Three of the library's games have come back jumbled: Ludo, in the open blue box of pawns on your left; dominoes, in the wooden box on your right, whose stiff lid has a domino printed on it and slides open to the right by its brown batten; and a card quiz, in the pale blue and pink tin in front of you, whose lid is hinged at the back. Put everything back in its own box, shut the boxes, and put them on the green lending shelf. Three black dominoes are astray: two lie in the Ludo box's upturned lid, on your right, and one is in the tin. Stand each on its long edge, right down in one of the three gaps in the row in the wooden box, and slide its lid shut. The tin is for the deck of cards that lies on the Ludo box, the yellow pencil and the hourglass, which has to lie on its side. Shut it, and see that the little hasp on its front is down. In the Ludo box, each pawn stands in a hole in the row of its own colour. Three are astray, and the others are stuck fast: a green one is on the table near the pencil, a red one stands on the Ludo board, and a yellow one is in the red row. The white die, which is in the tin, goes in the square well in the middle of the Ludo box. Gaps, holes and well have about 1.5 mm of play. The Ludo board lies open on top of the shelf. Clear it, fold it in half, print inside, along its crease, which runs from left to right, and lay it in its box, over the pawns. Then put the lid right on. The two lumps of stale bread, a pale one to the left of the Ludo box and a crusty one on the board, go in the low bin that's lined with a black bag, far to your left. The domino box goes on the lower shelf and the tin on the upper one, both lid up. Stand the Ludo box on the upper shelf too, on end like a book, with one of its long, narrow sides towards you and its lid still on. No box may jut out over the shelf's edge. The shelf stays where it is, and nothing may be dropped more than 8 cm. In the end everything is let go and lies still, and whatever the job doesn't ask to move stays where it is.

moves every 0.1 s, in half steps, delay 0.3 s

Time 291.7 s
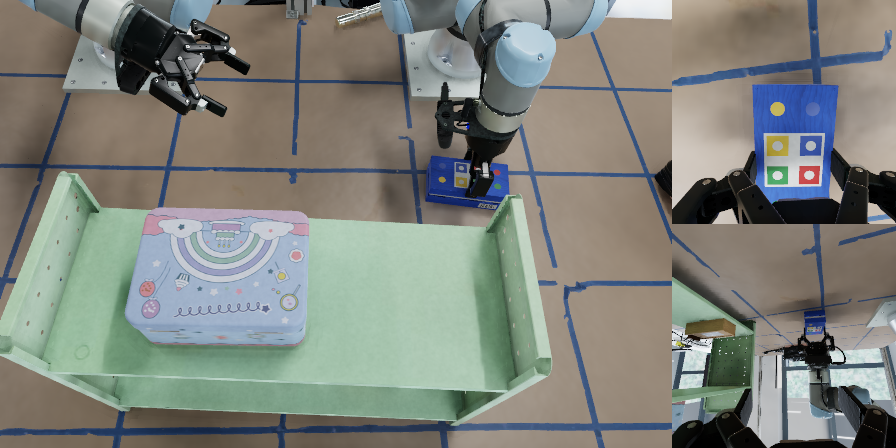C560 R472641381587540473530500595088 L572696382503600501511499599076

L500508500
L500504500
L500502500500500500514
L500502500500500500512
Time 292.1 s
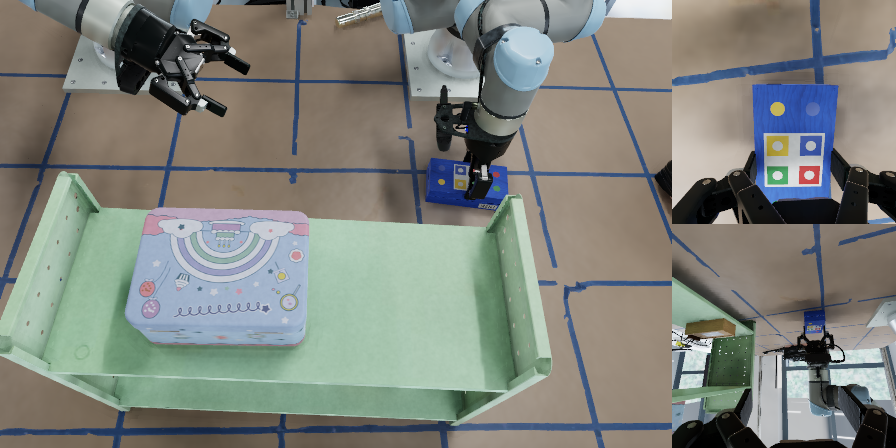C560 R472641381587540473530500595088 L572698382503600501511499599076

L500502500500500500512
L500502500500500500512
L498502501500500500512
hold
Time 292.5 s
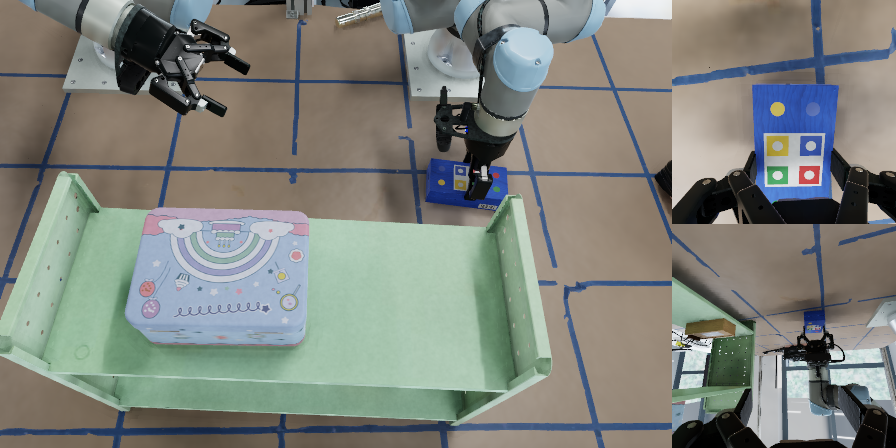C560 R472641381587540473530500595088 L572698382503600500511499599076

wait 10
L494502499499500483500
L487504500495500465500
L480506501493500441500
L473506501491500425500
